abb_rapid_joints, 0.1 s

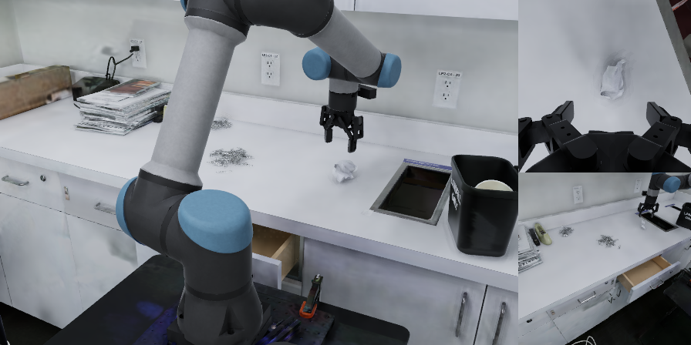R joints -194 -62 91 -119 -90 17, 656 -20 107, 0 0 -100, -51 -86 0, 85. Camera -629 -366 614, 83 38 -41, 42 -91 0
MoveAbsJ [-193.6,-62.1,90.9,-118.9,-89.9,17.0], vmax, fine, tool0;
g_MoveTo 84.7;

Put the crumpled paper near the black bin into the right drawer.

MoveAbsJ [-194.5,-59.9,88.0,-118.1,-90.0,14.5], vmax, fine, tool0;
g_MoveTo 84.8;
